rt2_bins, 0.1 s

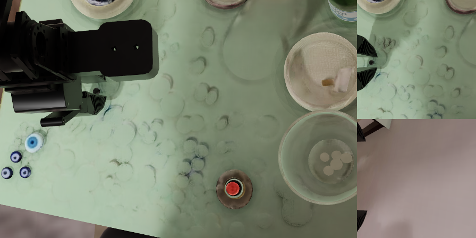R 471 -348 167, 79 19 -59, 24 -97 2, 94. L 247 166 20, 0 0 -100, -97 -25 0, 16. Camera 183 -173 859, 6 27 -96, 21 -94 -25

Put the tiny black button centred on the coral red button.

0 128 128 128 128 128 128 0 128 128 127 128 128 128 214
